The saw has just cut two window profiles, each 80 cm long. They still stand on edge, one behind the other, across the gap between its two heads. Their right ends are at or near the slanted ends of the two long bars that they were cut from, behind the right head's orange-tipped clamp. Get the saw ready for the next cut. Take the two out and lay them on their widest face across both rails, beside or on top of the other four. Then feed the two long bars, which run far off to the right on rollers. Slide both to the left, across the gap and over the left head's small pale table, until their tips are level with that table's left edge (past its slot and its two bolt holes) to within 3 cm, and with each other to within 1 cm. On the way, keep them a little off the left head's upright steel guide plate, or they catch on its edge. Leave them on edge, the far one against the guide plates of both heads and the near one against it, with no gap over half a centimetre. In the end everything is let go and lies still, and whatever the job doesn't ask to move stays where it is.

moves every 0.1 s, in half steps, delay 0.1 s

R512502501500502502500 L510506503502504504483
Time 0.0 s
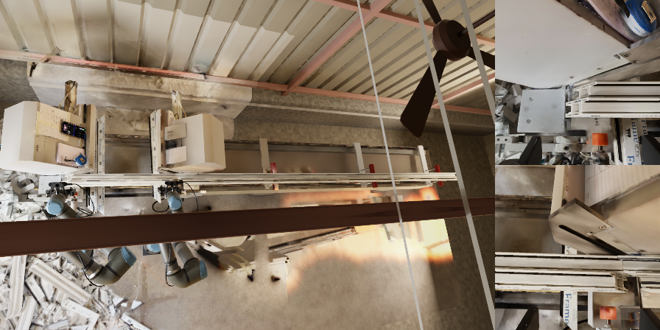C563 R571999353496587550599498511087 L416999337493587548599502511088

R522504502498506504500 L520514503503508510483
R532506504498508504500 L526518506505510514483
R532508504498508504500 L526518504505510514500
R532504504498508504500 L524518506505510512500
R530506504498508506500 L526518504505510512500
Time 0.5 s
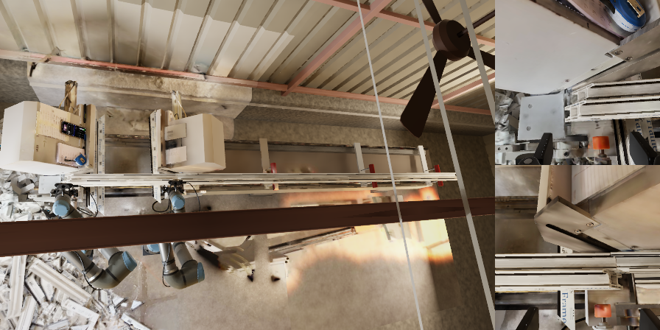C563 R577999354496587549600501506087 L421999338489585551599510505071

R530506504498508506500 L526518506505510514500
R532504504498508506500 L526518504505510514500
R532506504498508504500 L526518506505510514500
R530504506498508504500 L524516504505510512500
R530504504498508504500 L526516506505510512500
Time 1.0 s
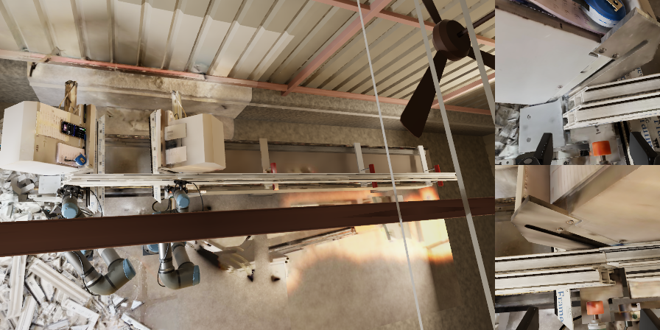C563 R583999354496588547600505500087 L426999339484582555598520498071

R532506504498508504500 L526518504505510512500
R532504504498508504500 L528518506507510515500
R532504506498508506500 L526518504507510515500
R530504504498508506500 L526518506505510512500
R532504504498508504500 L524518504505510512500
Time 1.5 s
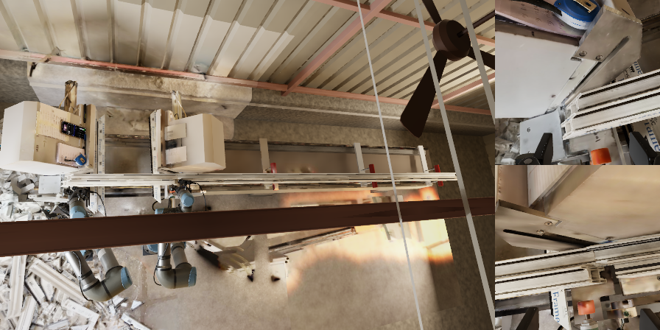C563 R591999355495589545599509493087 L432999340480577561595531491071

R532502504500508504500 L526518506505510512500
R532504504498508504500 L526518504505510514500
R532504504498508506500 L528518506505510514500
R530504504498508504500 L526518506505510512500
R532504504498508504500 L524518506505510512500
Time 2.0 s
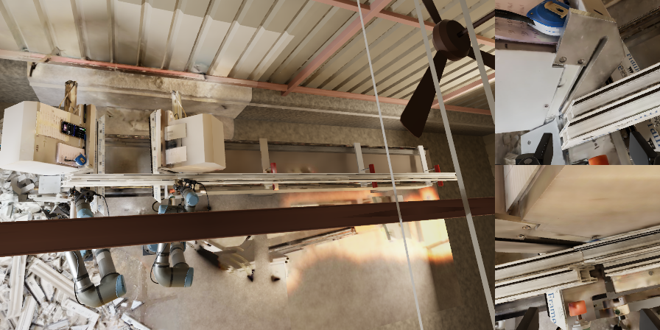C563 R597999356495590543598512487087 L438999342477572565590542485071

R532504504500508504500 L524518504505510512500
R534504505498508506500 L526520504505510514500
R532504504498508506500 L528518506505510514500
R530504504498508504500 L526518506505510512500
R530504504498508504500 L526518506505510512500
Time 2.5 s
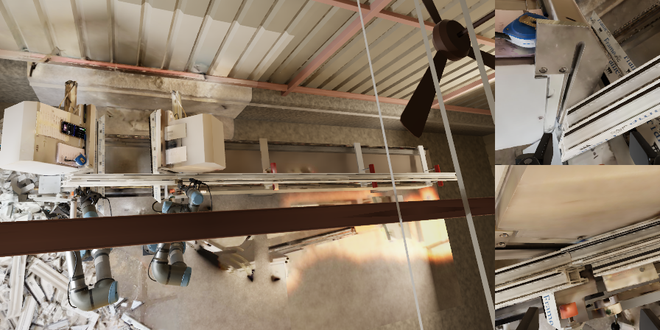C563 R604999357494591542597515480087 L444999343475567570583552480071

R532502504500508504500 L526520506505510512500
R534504505498508506500 L528518506505510514500
R532504504498508504500 L526518506505510514500
R532504504498508504500 L526518504503510512500
R530504504498508504500 L526520504503510512500
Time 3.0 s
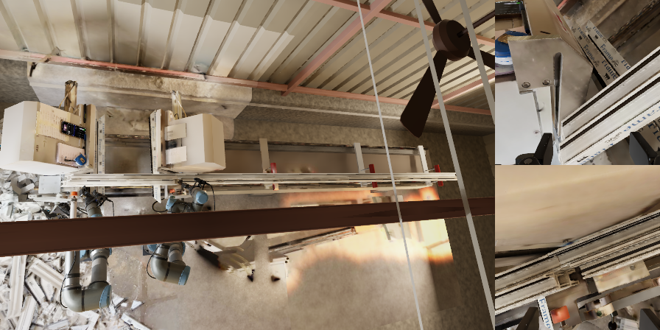C563 R611999358494591541595518474087 L450999344474561575576561476071

R532504504498510506500 L526518504505510512500
R532504504498508504500 L526520506505510514500
R532504502498508504500 L526518506505510514500
R532504504498508504500 L526518506505510514500
R532504504498508506500 L526518504505510512500
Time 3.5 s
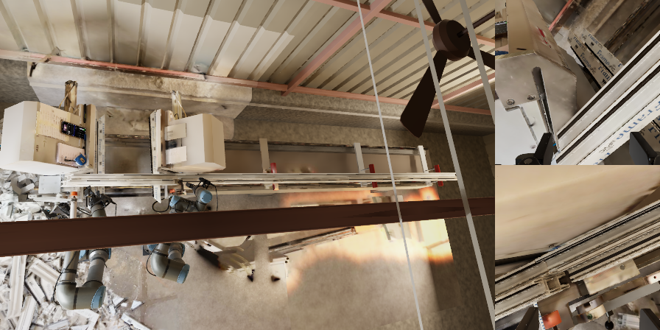C563 R618999359493592539592521468087 L455999345474556579567569473071

R532504504498508506500 L526520504505510512500
R532504502498508504500 L528520504505510512500
R532504504498510504500 L528520506505512514500
R532506504498510504500 L526518506505510514500
R532504504500508506500 L524518506505510514500
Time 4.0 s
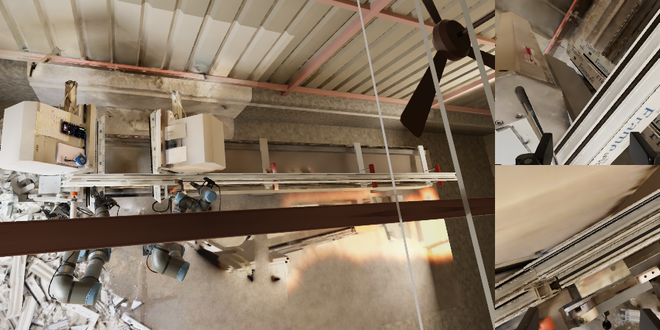C563 R624999359492592538589523462087 L461999346475550583558576471071

R532504502500508504500 L526518504505510512500
R532504502498508504500 L528518504505510512500
R532504504498508504500 L528520504505510512500
R532504504498508506500 L526520504503510514500
R532504504498508506500 L524518504503510514500
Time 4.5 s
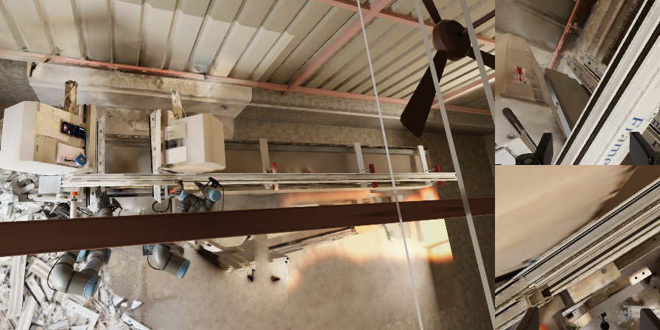C563 R632999360491592537586526456087 L467999347477544587546584470071

R532506504498508504500 L526518504505510514500
R532506502498508504500 L528518506505510512500
R532506502498508504500 L528520506505510512500
R532504504498508506500 L526518504505510512500
R532504504498508504500 L526520504505510512500
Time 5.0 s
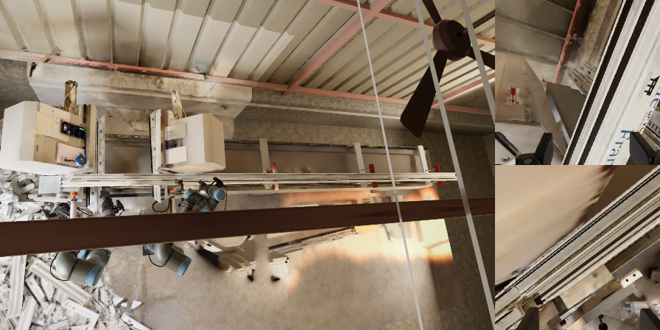C563 R638999361490593535582528450087 L473999348480538590534589470071

R532504504498510504500 L526518504505510514500
R532504502498510504500 L528518506505510514500
R534506503498508506500 L528518504505510514500
R532504504498508506500 L526518504505510512500
R530504504498508504500 L526518506505510512500
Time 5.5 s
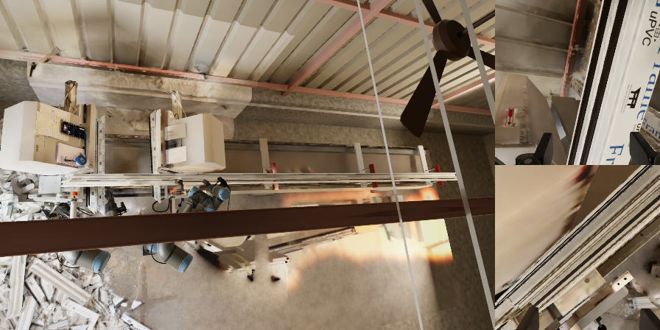C563 R645999362489593535578530445087 L479999349483533593523593471071

R530504504498508504500 L526518506507508511500
R530506502498506504500 L528518506507508511500
R530504502498508504500 L528518506507508511500
R528504502498508504500 L528518506505510512500
R524502502500506504500 L522516506505508510500
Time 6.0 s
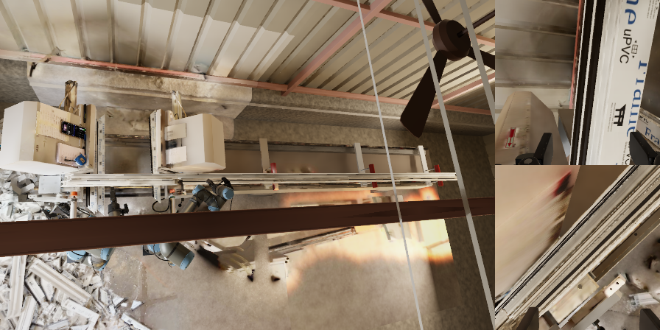C563 R651999362488594533573531439087 L485999351487527596512596475071

R524504504500506504500 L522516506507506509500
R524504504498506504500 L523516508510504507500
R526504504498506504500 L527518508510504507500
R524502502498506502500 L525518508510504507500
R524504502500506502500 L525518508510504505500
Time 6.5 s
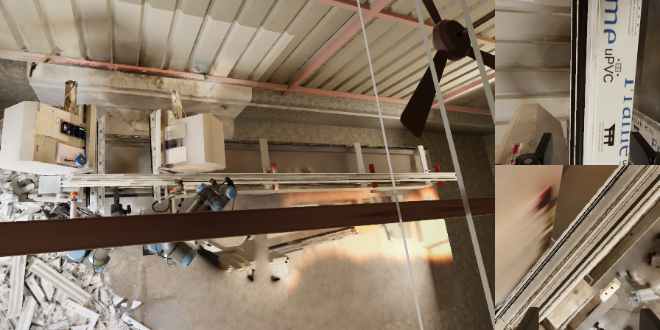C563 R656999363486594533569533436087 L490999352489520597505598481071

R522502502498506502500 L522518506510502505500
R522502502500506504500 L522516506508502505500
R514500501 L514512503506502504500
R514502501 L514510505506502502500
R514502503498502502500 L512510505506500500500
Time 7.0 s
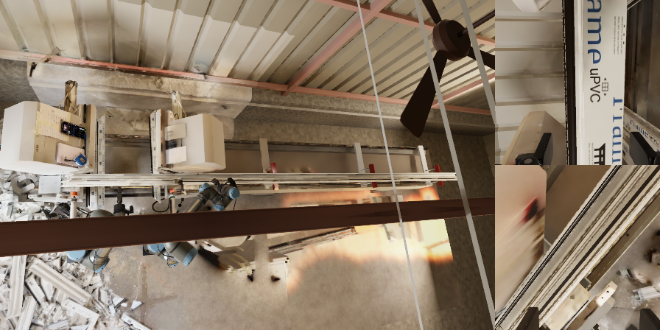C563 R660999363486593532566533433087 L494999353490514599501599486071

R518502501498504502500 L516510505508500501500
R516502501 L512510505508500501500
R514502501500504500500 L512510505506500500500
R512500503 L510508505506500500500
R512500501500504502500 L510506503
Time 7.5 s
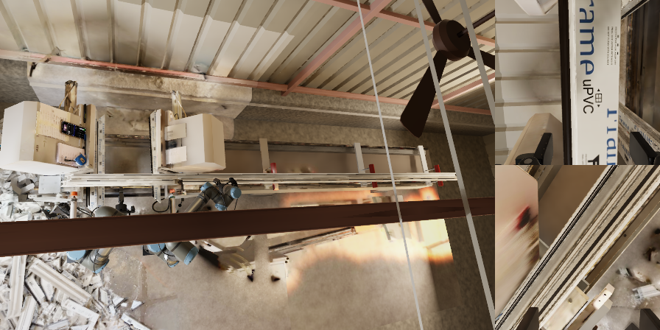C563 R663999364485594532565533431087 L497999354490508599501600492071

R512500501 L510506503506500500500
R510500501 L508506503
R508500501 L508506503504500500500
R508500499500502500500 L506506502
R508502501 L506506502504500500500
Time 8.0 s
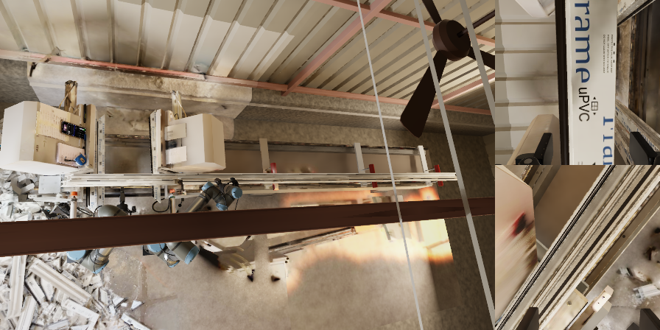C563 R664999364485594532563534430087 L499999355490505599500600495071

R508500501500502502500 L506504502
R508500501 L506504500
R506500500 L506504500502502500500
R506500500500502500500 L504504500
R506500500 L504504502504500500500
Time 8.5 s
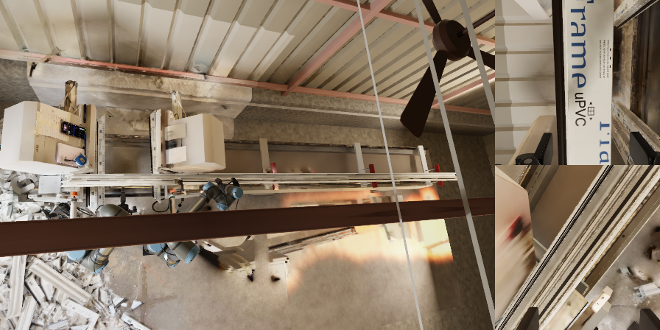C563 R665999364484594532562534430087 L500999355491503600500600497071

R508498501 L504502502
R508500501 L504504502
R508500501498502500500 L506504500502500500500
R506500498 L506504502
R506500500 L506504502504502500500
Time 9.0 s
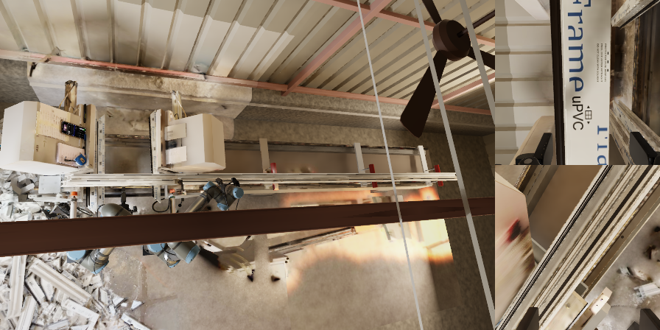C563 R666999364485594531561534429087 L501999356490501600500600499071

R504500500 L504502502
R504500500
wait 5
L499500508
L499500514
L497498518
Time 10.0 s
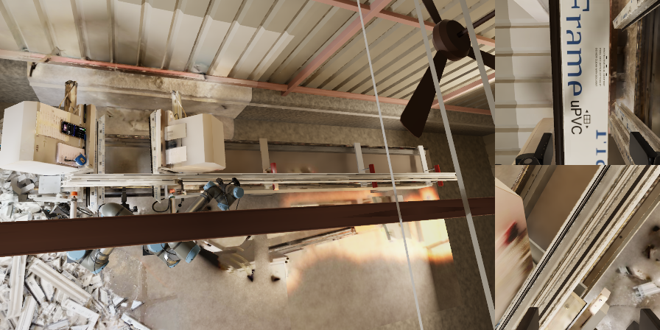C563 R667999364485594531561534429087 L501999357491500600500600500071

L497498516
L497496516
L499496516
L499496514
L499496512
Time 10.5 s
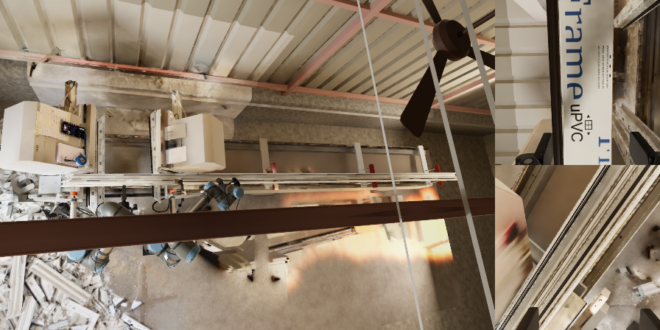C563 R667999364485594531561534429087 L501999361491500600500600500071

L499496510
L499496510
L499496508
L497496508
L498498506
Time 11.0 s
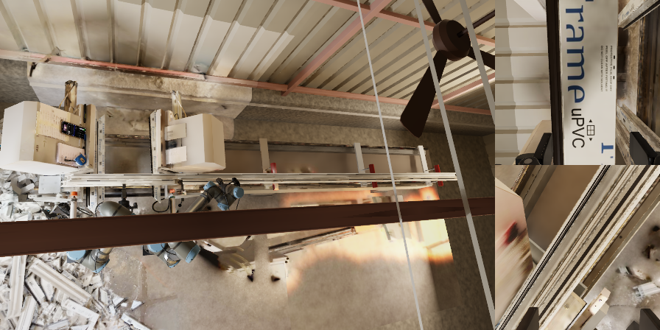C563 R667999364485594531561534429087 L501999363491500600500600500071

L500498506
L500498506
L500498506
L498498506
L500498506
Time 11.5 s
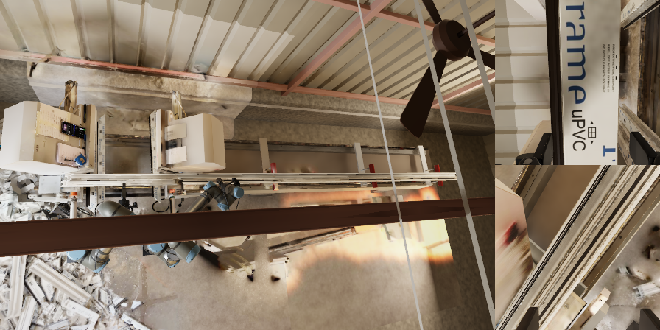C563 R667999364485594531561534429087 L500999364491500600500600500071

L500496506
L500496506
L500496506
L500498506
L500498506
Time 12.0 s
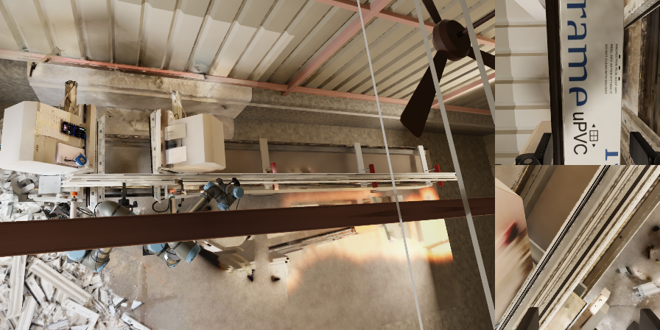C563 R667999364485594531561534429087 L500999365491500600500600500071

L498498504
hold
hold
hold
hold
L500498500500500500460
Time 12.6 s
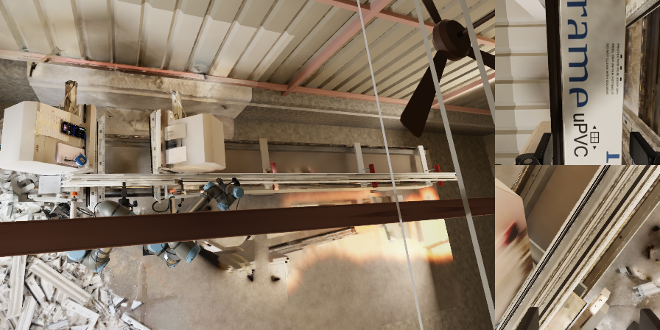C563 R667999364485594531561534429087 L500999366491500600500600500071

L500498500500500500460
L500500500500500500460
L500500500500500500460
L500500500500500500460
L500500500500500500460
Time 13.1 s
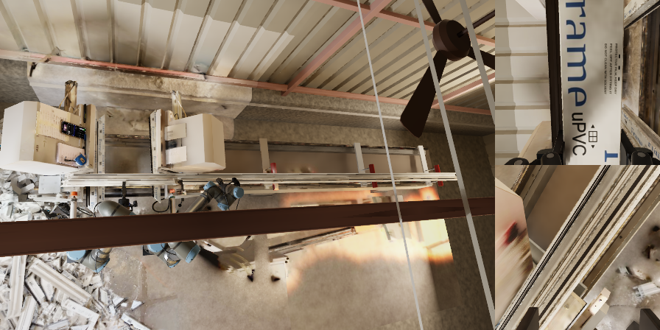C563 R667999364485594531561534429087 L500999366491500600500600500046

L500500500500500500460
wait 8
L492476495
L484452493
L479432490
L479434492
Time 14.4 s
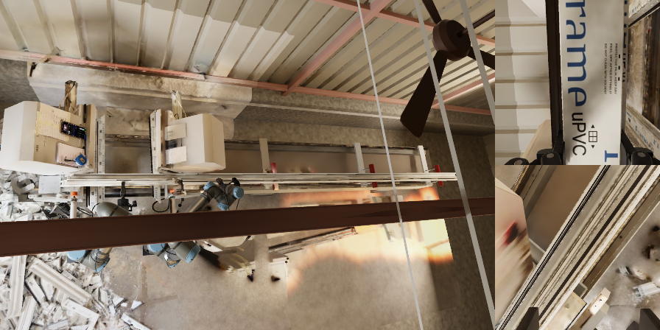C563 R667999364485594531561534429087 L498999365491500600500600500046

L486458495
L494482498
hold
hold
L507452492496500496490
L511406483493500491490
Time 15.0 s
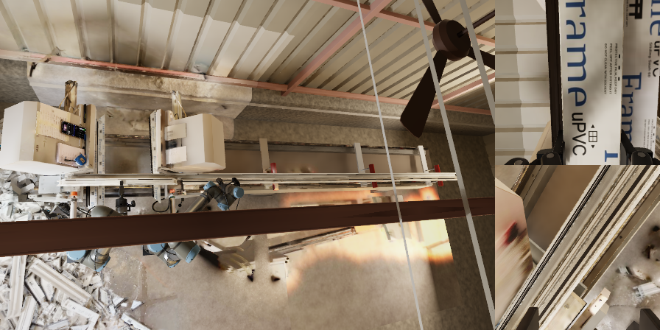C563 R667999364485594531561534429087 L496999364491501600500600499046

L524366480492502479490
L533372482494504473490
L549374494497502466490
L554378502497500464490
L561382519495496462490
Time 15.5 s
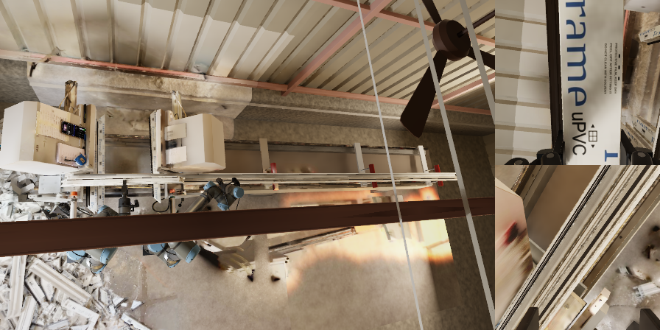C563 R667999364485594531561534429087 L505999361493508599521597494046

L562386531495494462490
L563392547495490462490
L562396557495488462490
L557400566493486465490
L555404572492486467490
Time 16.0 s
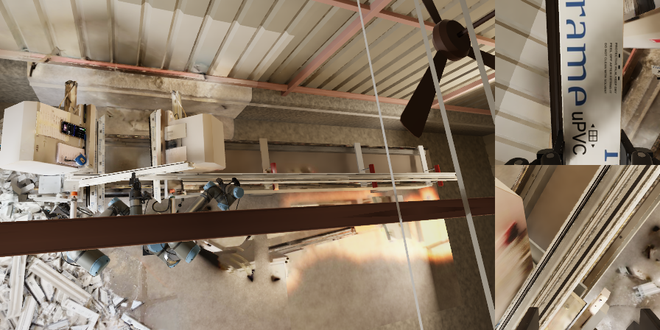C563 R667999364485594531561534429087 L518999371490515598547588492046

L546408580490486471490
L542408585490484471490
L531414595490486473490
L523420600490486473490
L510450579494492479490
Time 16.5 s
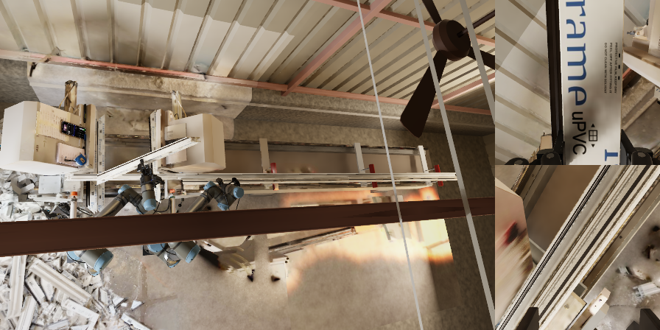C563 R667999364485594531561534429087 L528999392483526595569572492046

L502472552497494488490
L498494532498498494490
L498490532
L498492532498500494490
L497492534500498494490
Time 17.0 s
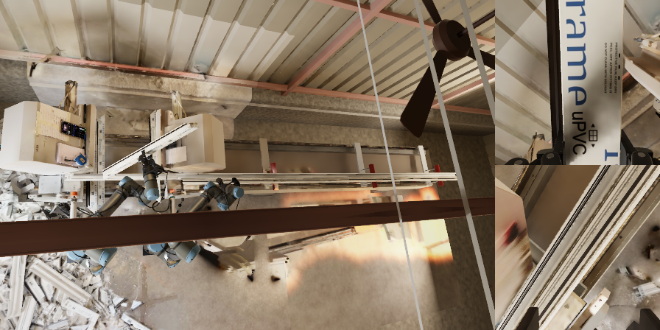C563 R667999364485594531561534429087 L528999401483529594573567493046

L497490534499498492490
L497490534498498494490
L496494522
L495500520
L492504523500500498490
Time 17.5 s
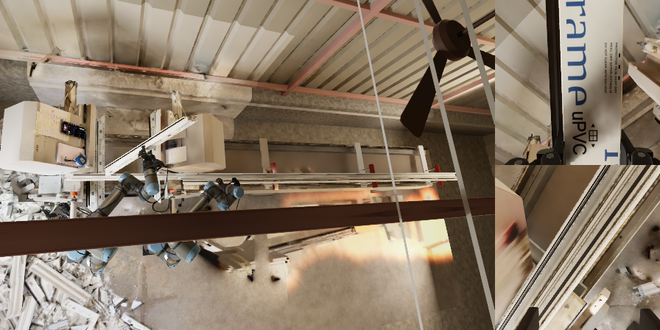C563 R667999364485594531561534429087 L528999407483531594576564493046

L490506531500500496490
L489506533500500494490
L490506531
L490506531500502496490
L490506531500502496490
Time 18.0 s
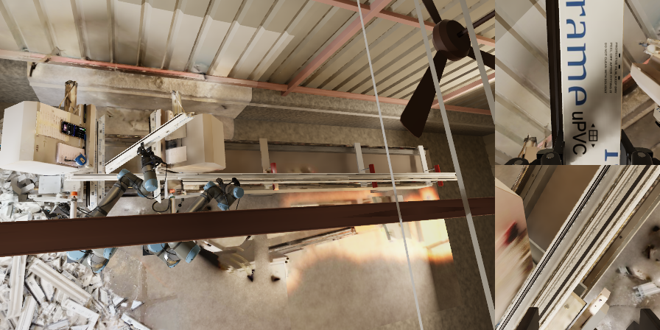C563 R667999364485594531561534429087 L526999414484532593578562493046

L490504531500500494490
L492502521
L493506519
L490512521498500498490
L488516527
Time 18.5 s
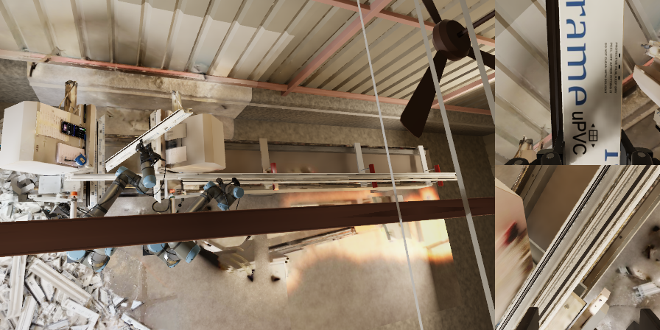C563 R667999364485594531561534429087 L524999420485532593580560492046

L486516527498500496490
L488518527
L486516527500500496490
L488516527500500496490
L486514527
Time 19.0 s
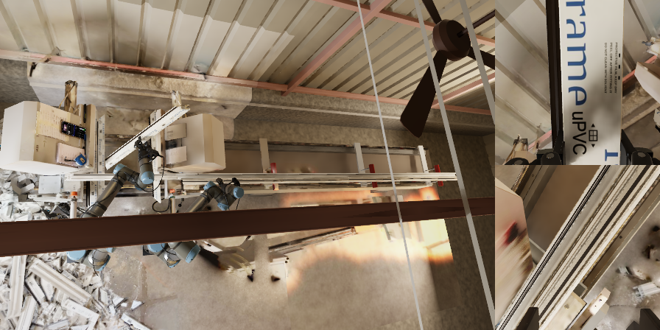C563 R667999364485594531561534429087 L521999426486533593582557492046

L491512517
L491512515498500498490
L491516515496500496490
L486524521496498496490
L486522521496498496490
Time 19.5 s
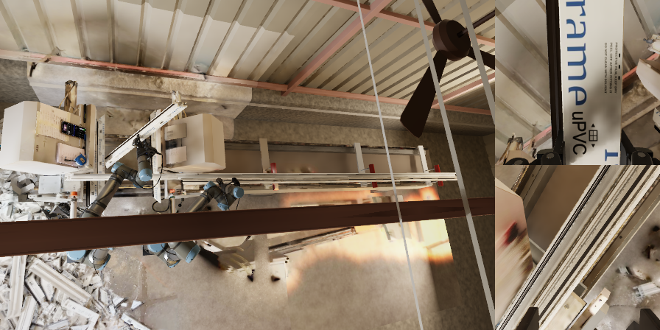C563 R667999364485594531561534429087 L519999430487536592583555491046

L486522521
L486522521496498496490
L487524519
L487526519496498496490
L491516513
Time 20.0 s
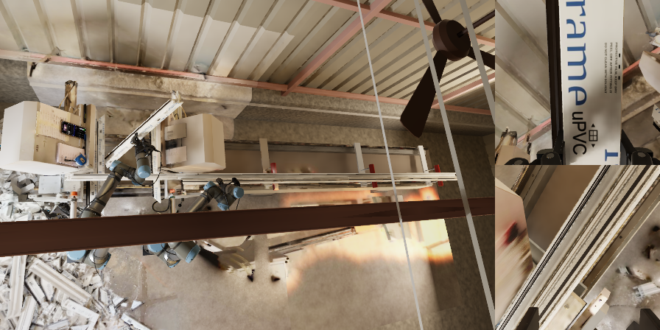C563 R667999364485594531561534429087 L516999434486538591584553491046

L491518513496498498490
L491520511496498498490
L487528515494496496490
L489528515494496496490
L489532515494496496490
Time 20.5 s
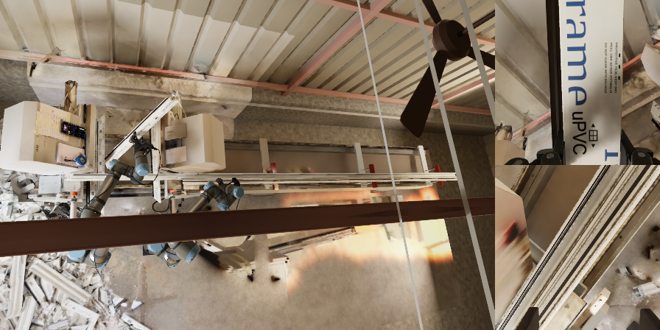C563 R667999364485594531561534429087 L514999437485542590586550491046

L489526513496496496490
L487528513494496496490
L487530513494496498490
L491522511
L493520510496498498490
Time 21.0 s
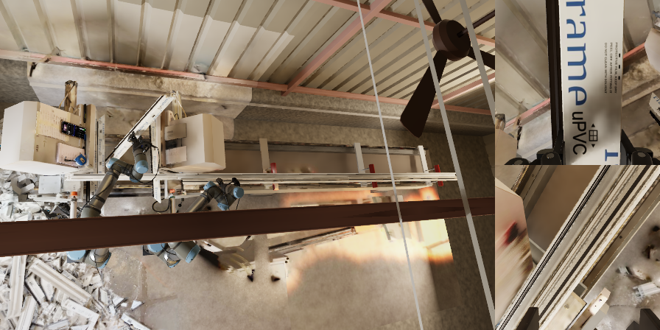C563 R667999364485594531561534429087 L511999439484546587587548491046

L491522509496498496490
L489530509494496494490
L489530509494496496490
L491534509492496495490
L489532509492496497490
